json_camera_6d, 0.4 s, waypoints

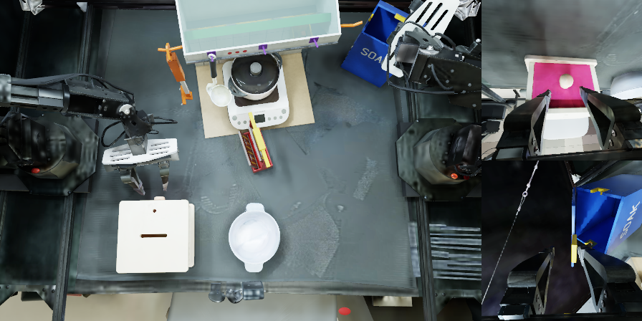R 330 -285 687, 28 -62 73, -35 65 68, 32. L -196 61 783, 9 73 68, 98 -17 6, 40. Camera 870, 0 -20 -98
{"right": {"position": [0.330, -0.285, 0.687], "rotation": [0.897, 0.441, 0.038, -0.346, 0.646, 0.680], "gripper": 0.032}, "left": {"position": [-0.196, 0.061, 0.783], "rotation": [-0.160, -0.667, 0.728, 0.983, -0.173, 0.058], "gripper": 0.040}}

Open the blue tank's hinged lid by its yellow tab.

{"right": {"position": [0.354, -0.333, 0.665], "rotation": [0.800, 0.579, 0.159, -0.562, 0.628, 0.539], "gripper": 0.030}, "left": {"position": [-0.196, 0.061, 0.783], "rotation": [-0.161, -0.666, 0.728, 0.983, -0.173, 0.059], "gripper": 0.040}}
